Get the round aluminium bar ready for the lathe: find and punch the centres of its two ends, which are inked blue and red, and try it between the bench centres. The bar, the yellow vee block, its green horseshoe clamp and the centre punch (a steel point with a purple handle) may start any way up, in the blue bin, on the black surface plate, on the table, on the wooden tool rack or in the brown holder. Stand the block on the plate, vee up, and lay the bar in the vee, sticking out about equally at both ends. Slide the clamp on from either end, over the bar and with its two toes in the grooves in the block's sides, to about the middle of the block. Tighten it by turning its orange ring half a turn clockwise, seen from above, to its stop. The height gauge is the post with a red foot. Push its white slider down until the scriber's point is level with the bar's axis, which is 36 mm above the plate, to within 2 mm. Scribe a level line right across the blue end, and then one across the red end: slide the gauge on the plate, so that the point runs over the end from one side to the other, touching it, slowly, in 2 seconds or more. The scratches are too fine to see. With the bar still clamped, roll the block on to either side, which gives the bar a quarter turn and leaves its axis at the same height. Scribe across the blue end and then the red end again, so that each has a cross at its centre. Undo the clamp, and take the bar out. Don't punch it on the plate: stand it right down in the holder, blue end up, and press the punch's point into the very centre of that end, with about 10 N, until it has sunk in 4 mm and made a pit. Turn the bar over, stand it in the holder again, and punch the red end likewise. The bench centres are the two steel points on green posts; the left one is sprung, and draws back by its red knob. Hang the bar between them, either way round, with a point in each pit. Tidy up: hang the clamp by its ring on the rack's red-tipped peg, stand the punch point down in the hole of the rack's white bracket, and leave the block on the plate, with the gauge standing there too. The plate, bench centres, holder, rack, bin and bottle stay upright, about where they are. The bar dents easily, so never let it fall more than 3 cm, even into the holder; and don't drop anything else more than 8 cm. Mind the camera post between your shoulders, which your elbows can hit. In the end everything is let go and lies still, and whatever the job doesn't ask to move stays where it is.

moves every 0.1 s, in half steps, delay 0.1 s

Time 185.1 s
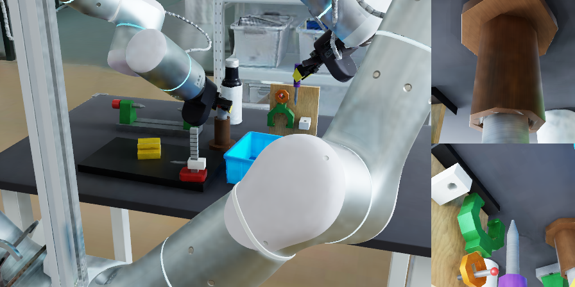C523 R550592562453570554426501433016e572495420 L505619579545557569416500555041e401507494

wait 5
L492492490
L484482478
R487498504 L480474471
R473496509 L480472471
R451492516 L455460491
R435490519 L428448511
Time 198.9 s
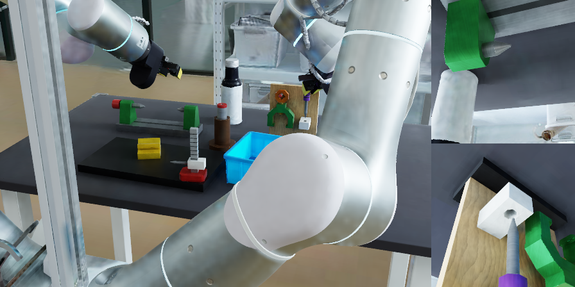C523 R560605575473571566407500462016e558498438 L471602601545557568416500555041e367505503

hold
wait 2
R500504500
R500510500502500499490
R500516500
R499520498
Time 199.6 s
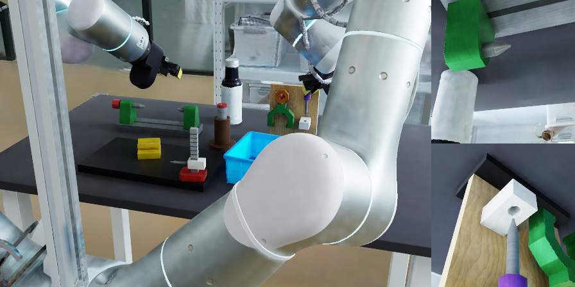C523 R560606575474570567407501462016e558499438 L471602601545557568416500555041e367505503

R499520498
R498520501
R498520501
R498522501
R500526500
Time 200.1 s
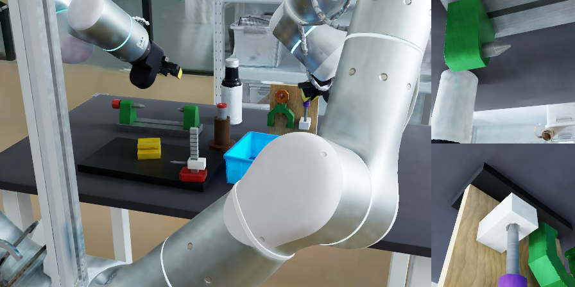C523 R560610575474570567407501462016e560501440 L471602601545557568416500555041e367505503

R500532500
R499536498
R499538498
R499530498
R500524500
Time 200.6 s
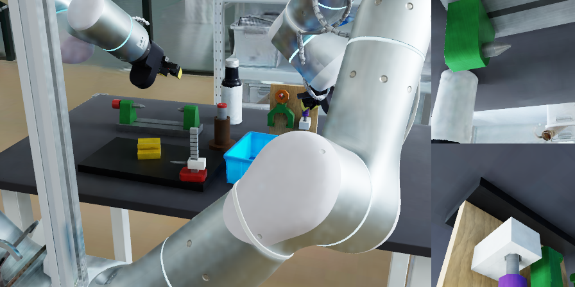C523 R560617575474570567407501462016e561504444 L471602601545557568416500555041e367505503

R500516500
R500512500
R500506500
hold
hold
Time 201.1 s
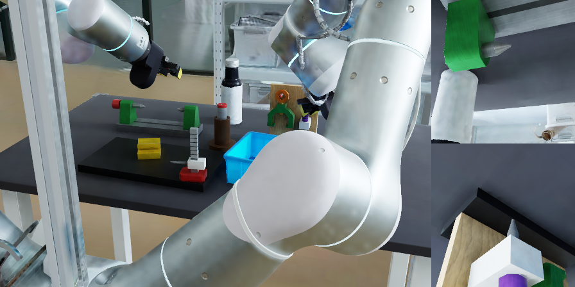C523 R560620575474570566407501462016e562506445 L471602601545557568416500555041e367505503

hold
R500500500500500500519 L488504502493494492506
R500500500500500500519 L476508504488488483506
R505490488500500500515 L454516507479480475500
R508478479 L440522509473474469500
R511472469 L420528513465464457500
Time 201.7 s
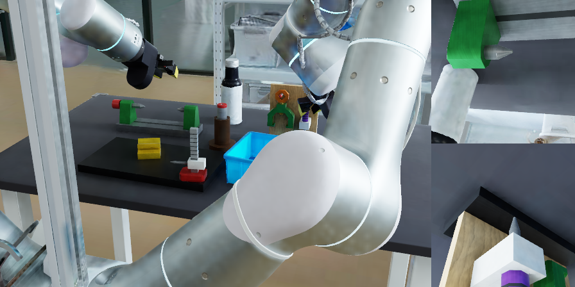C523 R560619575474570567407501462033e563505444 L466603602547558567413519545046e362507505

R509476463 L408534515459460452500
R480470458499486503519 L402538515457456451500
R450462455499470504519 L399538512454454448500
R423466470504466505510 L404538510452456450500
R409476485504468507500 L406536509452454450500
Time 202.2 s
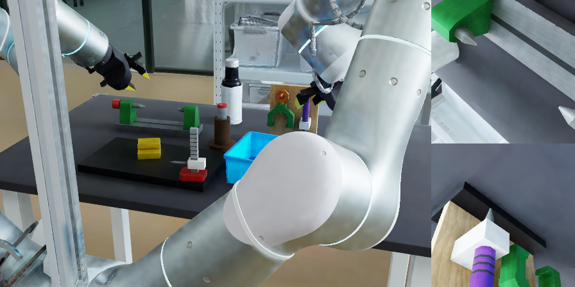C523 R556610568465569563413501450050e567501435 L445609606548561563424565496046e343514509

R394494492503466510500 L408532507452454450500
R398496502505466509500 L410530506452454450500
R404492510507468508500 L422526504459460457500
R403492511509468508500 L434524503465466465500
R414494507507472508500 L456514502473474475500
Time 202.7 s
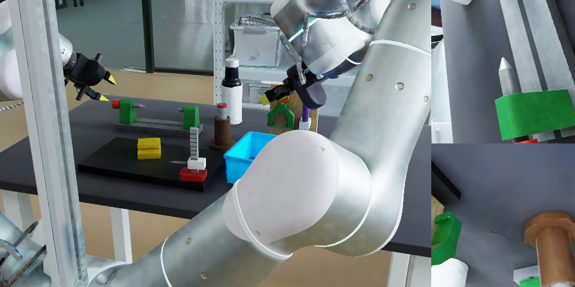C523 R532608567443563553432500426051e572504434 L423617609550564558466576445046e321525509

R427494507507476508500 L469510502482482483500
R447494507506484506500 L485502501492492490500
R461496504502488506500 L497502497
R479500500501494502500
R495500504
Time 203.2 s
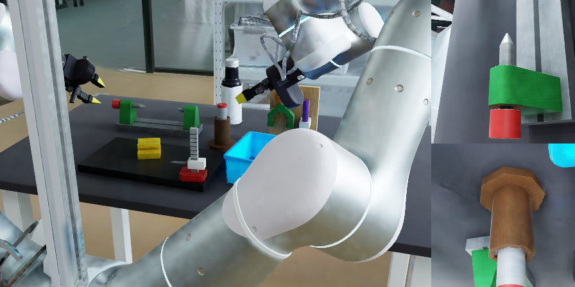C523 R517607568432558545445501416051e574507438 L417619609551565556481572433046e315528507

hold
hold
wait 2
R492506502 L509508508
R487512506 L519518515
R478522511 L533534523
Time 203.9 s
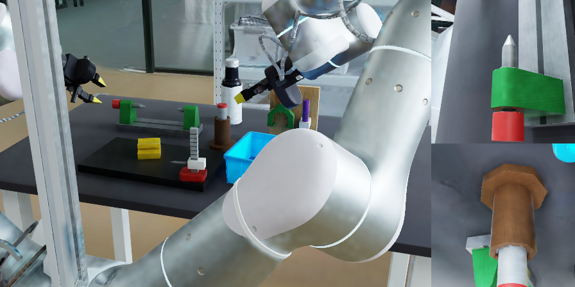C523 R516607569432558545445501416051e573508439 L418619610551565557482572434047e316529509

R475530514 L543546528
R466540519 L538542526
R458544526 L528536522
R459540524 L519526519
R464532520 L514522517
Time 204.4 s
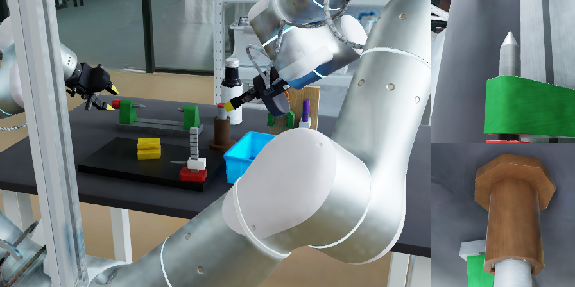C523 R509615573432558545445501416051e569512447 L426627616551565556482572434047e323535516

R474524517 L512516511
R480520515 L509514508
R485514511 L506508504
R488512508 L501506502
R495506504
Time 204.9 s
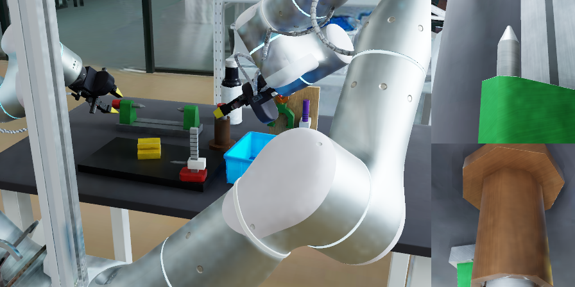C523 R503620577432558545446501416051e565515452 L428629618551565556481572434047e325537519

hold
R501500502500500500460 L500502500499500503460
R501500502500500500460 L500502500499500503460
R503500501500500500462 L501500502500500500467
R502500499500500500475 L500500500500500500475
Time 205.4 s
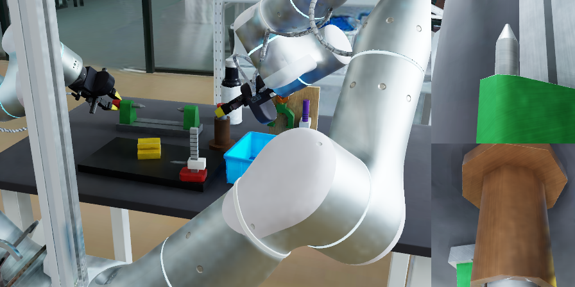C523 R503620577432558545446501416026e565516453 L428629618551565556481572433026e326537518

R500500500500500500475 L500500500500500500475
R500500500500500500475 L500500500500500500475
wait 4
R500490500
R500480500
R500464500
R498450501
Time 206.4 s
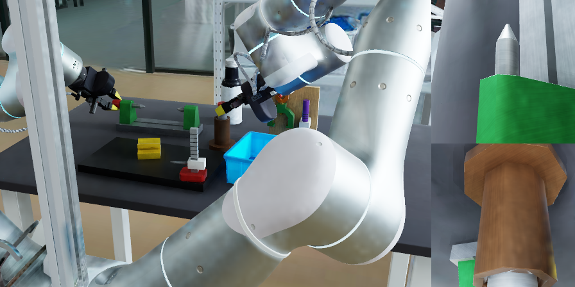C523 R503618577432558545445500416026e565515452 L428629618551565556481572433026e325537519

R498436501
R497426499
R497422499
R497422499
R489442506524480482490
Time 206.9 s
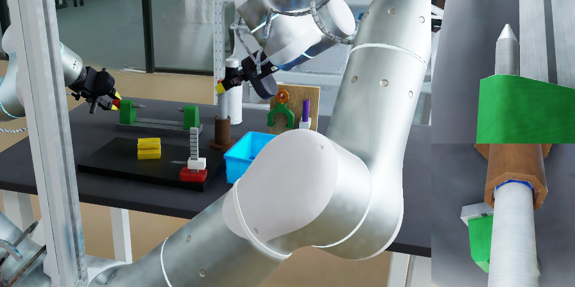C523 R503602578432558545445500416026e564509447 L428629618551565556481572433026e325537519

R480460511545460464490
R465486516548454461490
R457500524546454462490
R456514525545454462490
R457522524546454462490
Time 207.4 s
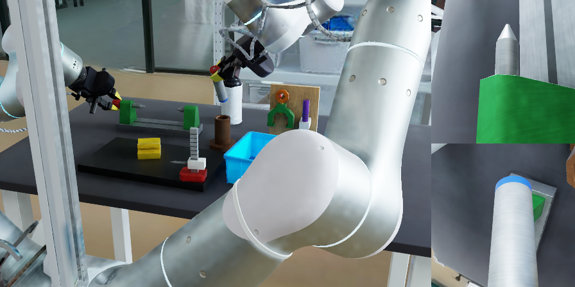C523 R498597582435562544486548413026e562508447 L428629618551565556481572433026e325537519

R459524524545452462490
R459526522543450463490
R461524523543450465490
R461524523543452465490
R461526523543452463490
